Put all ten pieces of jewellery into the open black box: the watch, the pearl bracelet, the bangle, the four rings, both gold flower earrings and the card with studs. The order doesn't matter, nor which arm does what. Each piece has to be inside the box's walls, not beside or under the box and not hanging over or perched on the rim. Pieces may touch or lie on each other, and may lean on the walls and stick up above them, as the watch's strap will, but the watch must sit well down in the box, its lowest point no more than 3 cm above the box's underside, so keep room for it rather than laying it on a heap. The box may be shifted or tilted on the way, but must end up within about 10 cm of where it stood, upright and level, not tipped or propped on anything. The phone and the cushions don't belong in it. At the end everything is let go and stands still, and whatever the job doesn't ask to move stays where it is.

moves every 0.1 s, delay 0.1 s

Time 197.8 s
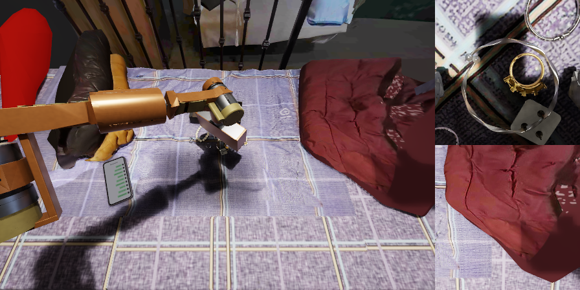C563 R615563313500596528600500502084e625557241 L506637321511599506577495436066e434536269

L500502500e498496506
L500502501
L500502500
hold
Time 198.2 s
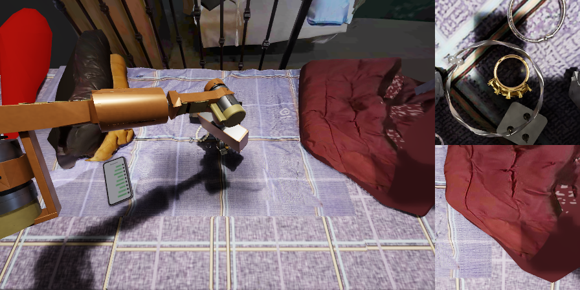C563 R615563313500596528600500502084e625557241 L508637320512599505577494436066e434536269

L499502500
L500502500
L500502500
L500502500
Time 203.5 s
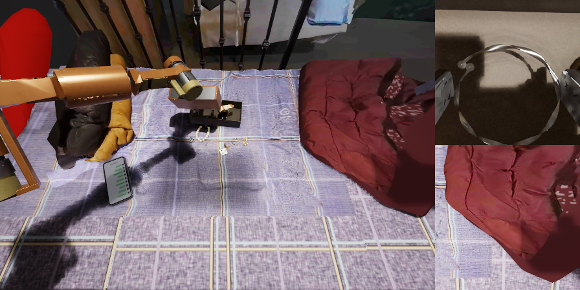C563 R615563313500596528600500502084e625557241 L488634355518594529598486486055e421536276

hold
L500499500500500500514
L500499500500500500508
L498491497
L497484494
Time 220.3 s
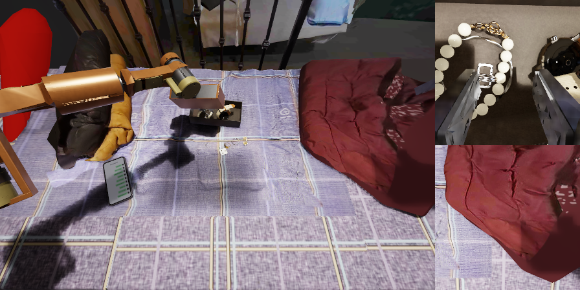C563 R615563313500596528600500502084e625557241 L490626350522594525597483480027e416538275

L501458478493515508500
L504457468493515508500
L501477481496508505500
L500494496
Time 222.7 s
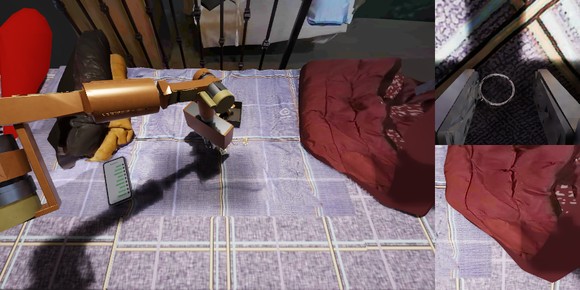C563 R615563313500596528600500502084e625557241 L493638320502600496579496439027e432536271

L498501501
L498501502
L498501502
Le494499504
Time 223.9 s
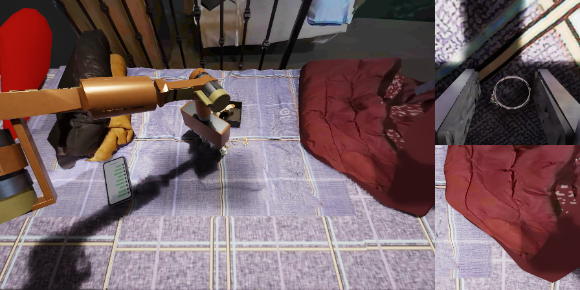C563 R615563313500596528600500502084e625557241 L491639321501600496579496439027e431535273

L500501501
L500502500
L500502500
L500500500
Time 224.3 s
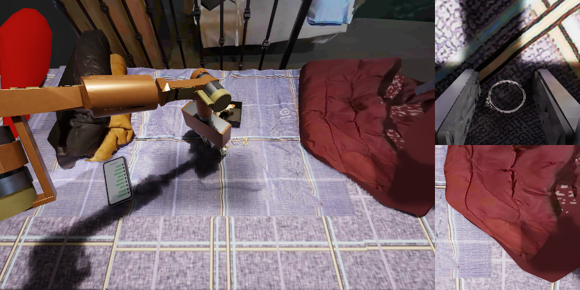C563 R615563313500596528600500502084e625557241 L492639321502600496580496440027e432534273

hold
hold
hold
L500501500500500500495
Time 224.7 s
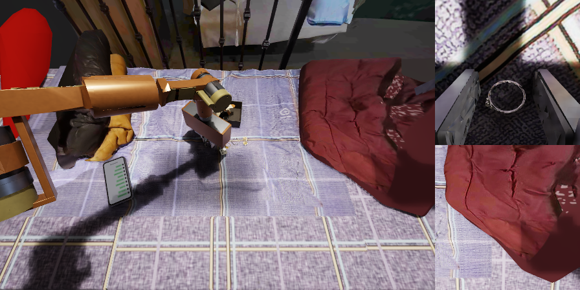C563 R615563313500596528600500502084e625557241 L492639321502600496580496440027e432534273

L500501500500500500495
L500500500500500500495
L500500500500500500495
L500500500500500500495
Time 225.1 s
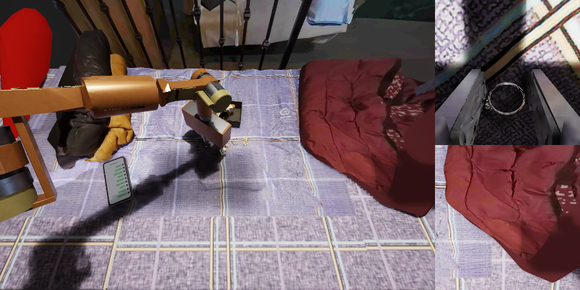C563 R615563313500596528600500502084e625557241 L492639322502600496579497439019e432534273

L500500500500500500495
L500500500500500500495
L500500500500500500495
L500500500500500500509
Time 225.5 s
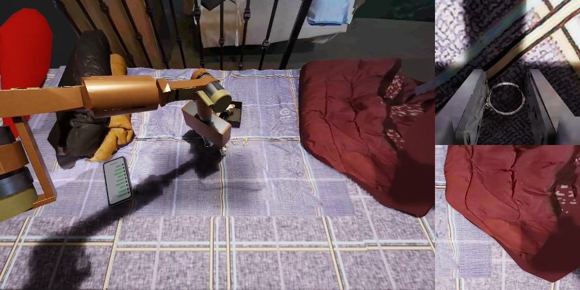C563 R615563313500596528600500502084e625557241 L492639322502600496579497439018e431534273

L500491503
L499483506
L497473518505495495500
L495467529510491490500
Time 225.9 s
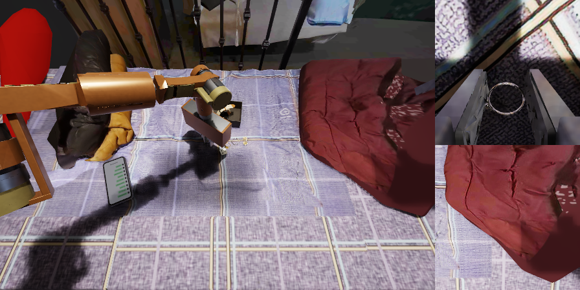C563 R615563313500596528600500502084e625557241 L493633323505600498581495441018e425535275

L489467538512490489500
L489467542512490489500
L491470541512491489500
L491474538512491489500
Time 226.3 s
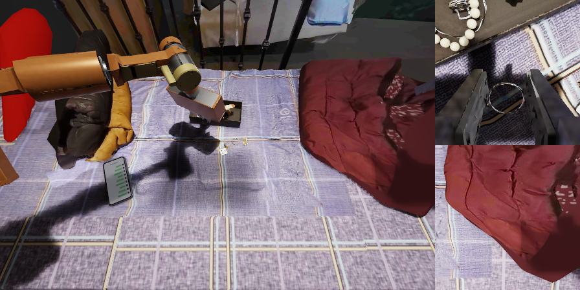C563 R615563313500596528600500502084e625557241 L490618341520596518587491452018e408537279

L494487521507494494500
L497497506
hold
hold
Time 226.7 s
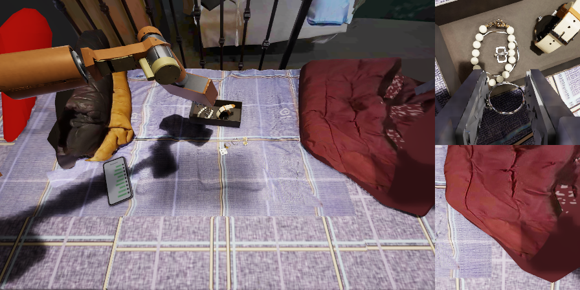C563 R615563313500596528600500502084e625557241 L486615348524594526590489457018e402537279

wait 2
L503504503501500499500e503501499
L508515511502498497500e511503496
L513527518504496495500e521504493
L515535520506495495500e527505490
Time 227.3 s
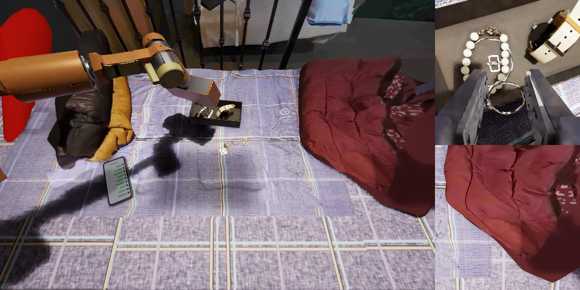C563 R615563313500596528600500502084e625557241 L490621352528591530590486459018e406538277

L513535518506496495500e529505488
L510529512505497496500e525504489
L505519506504498498500e516502493
L502507502e507501497
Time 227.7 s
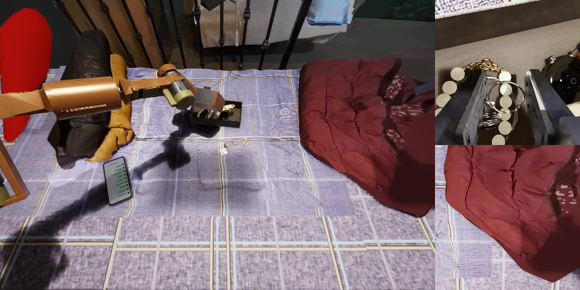C563 R615563313500596528600500502084e625557241 L494632358531587538591484463018e415540273

hold
hold
hold
hold
L500500500500500500514
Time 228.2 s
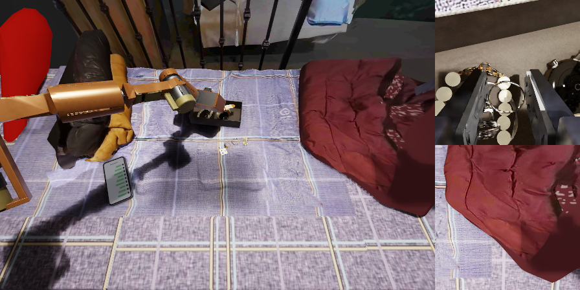C563 R615563313500596528600500502084e625557241 L494633358531587539591484462018e415540273

L500500500500500500510
L498491496
L495484491
L494475482501509500500
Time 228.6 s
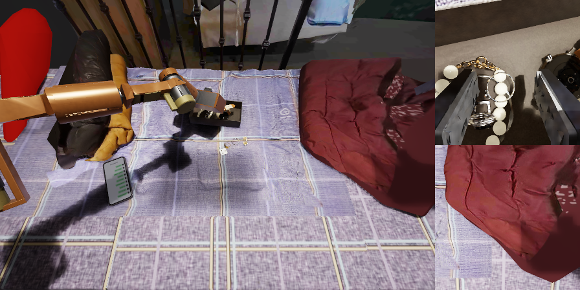C563 R615563313500596528600500502084e625557241 L496629355532587538591484462029e410541273

L493468474502516500500
L494465467502518500508
L496465461502519500508
L499466458503519500500
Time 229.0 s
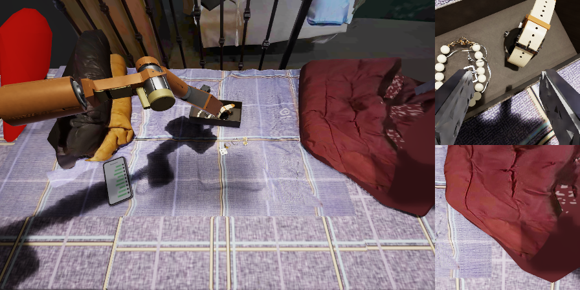C563 R615563313500596528600500502084e625557241 L494614342541585532578486439036e394543272

L501467457503518500500
L503472460502518500500
L503475464502519499500
L502485481502511499500
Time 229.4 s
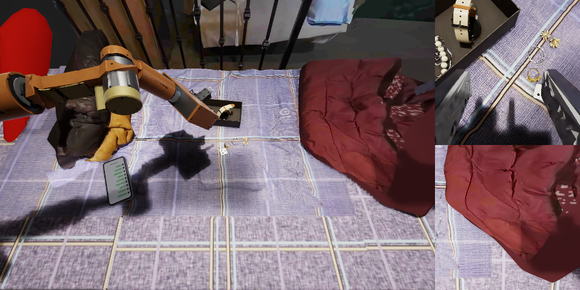C563 R615563313500596528600500502084e625557241 L495602324549584522557488419036e383542272

L499498497
hold
hold
hold
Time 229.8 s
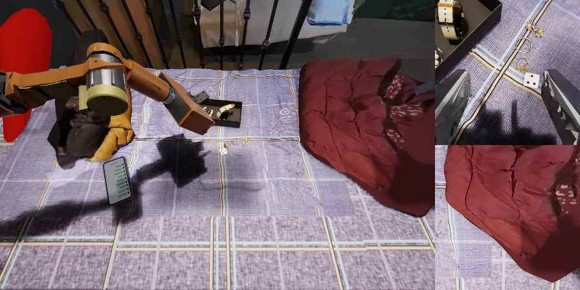C563 R615563313500596528600500502084e625557241 L494601323550584521555488417036e381541272

hold
L501501501e502500500
L504505503500502501500e506501500
L508511505500504501500e513502501
L512515507500506501500e518503500
L514519508500507501500e523503500
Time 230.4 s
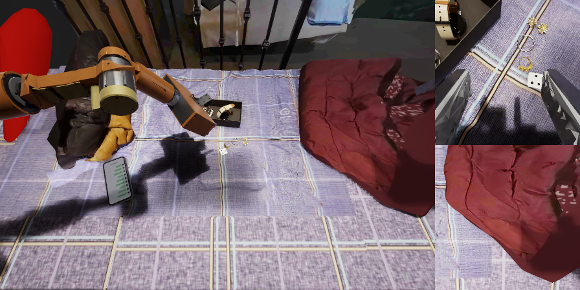C563 R615563313500596528600500502084e625557241 L496606324549585519551490414036e386542272

L518521508500508500500e527503500
L519524508500509500500e530502500
L521525507500510500500e534501499
L522526504500510500500e535501498
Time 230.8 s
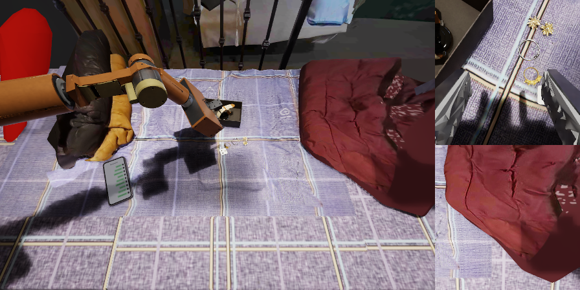C563 R615563313500596528600500502084e625557241 L504617328550586512538491408036e397543272

L522526501500510499500e535500497
L521525499501510499500e534499496
L519524497501508499500e533499495
L517522494501508498500e530498495
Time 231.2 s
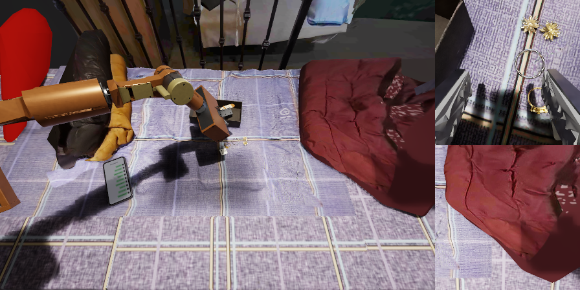C563 R615563313500596528600500502084e625557241 L512628328552585506524492403036e411543271

L516520493501507498500e528497495
L513517493501506499500e524497495
L511514493501505499500e521497496
L508510494501503499500e515498497
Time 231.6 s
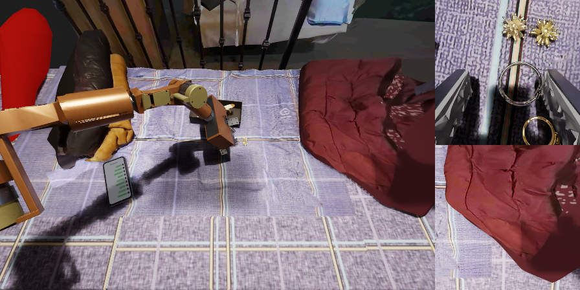C563 R615563313500596528600500502084e625557241 L517636325554584502514493401036e421542269

L504506496e508499498
L501502499e504499500
hold
hold
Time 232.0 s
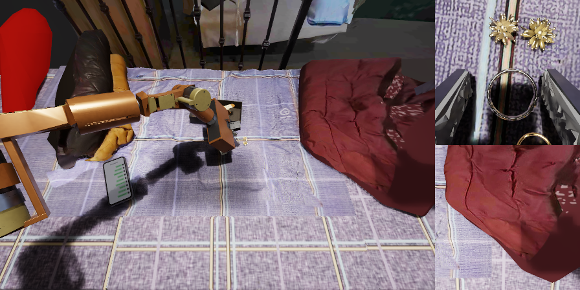C563 R615563313500596528600500502084e625557241 L518637325555584502513494401036e424541268

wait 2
L501500499
L501501498500501501500
L501501498
L502501499
L502501499
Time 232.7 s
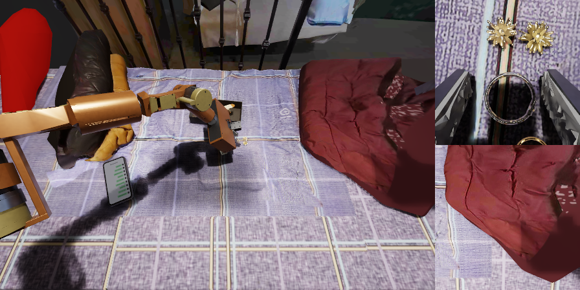C563 R615563313500596528600500502084e625557241 L519637324555584502513494401036e425541268

hold
L500501500
L500502500
hold
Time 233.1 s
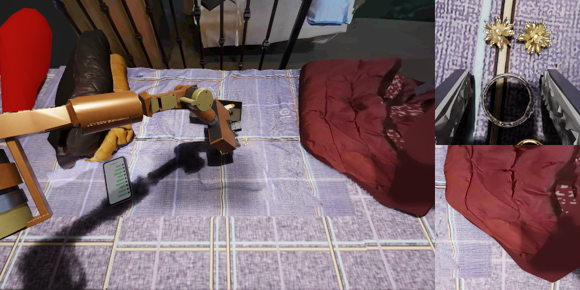C563 R615563313500596528600500502084e625557241 L519637324555584501513493401036e425541268

hold
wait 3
L500500500500500500495
L500500500500500500495
L500500500500500500495
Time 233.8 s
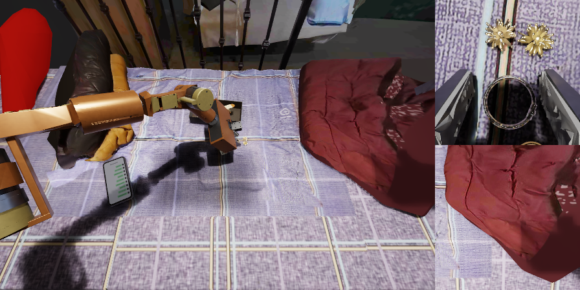C563 R615563313500596528600500502084e625557241 L519637324555584502513494401032e426541268

L500500500500500500495
L500500500500500500495
L500500500500500500495
L500500500500500500495
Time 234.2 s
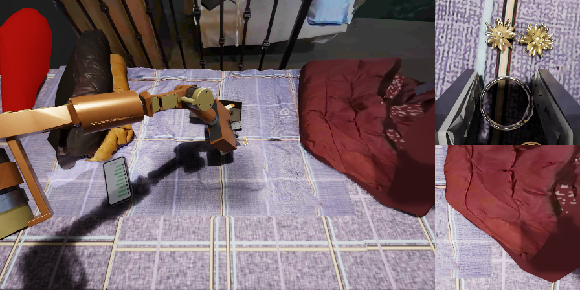C563 R615563313500596528600500502084e625557241 L519637324555584502513493401025e426541268

L500500500500500500495
L500500500500500500495
L500500500500500500495
L500500500500500500495
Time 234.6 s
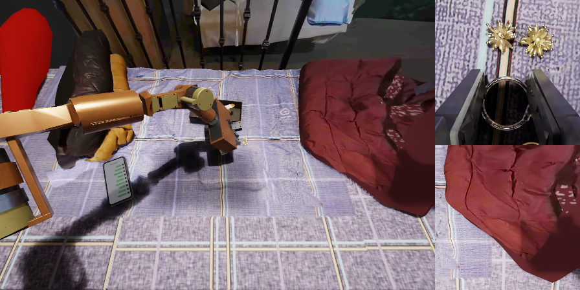C563 R615563313500596528600500502084e625557241 L519637324555584502513494401021e426541268

L500500500500500500495
L500500500500500500509
L499493501
L498487502
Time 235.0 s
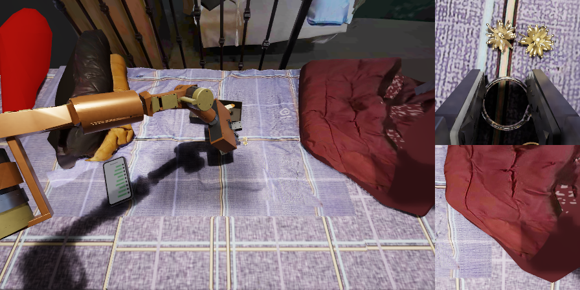C563 R615563313500596528600500502084e625557241 L520636324555584502513493401021e423541268

L493479507500492500500
L488474513500483500500
L483474517501482500500
L480475519500482500500
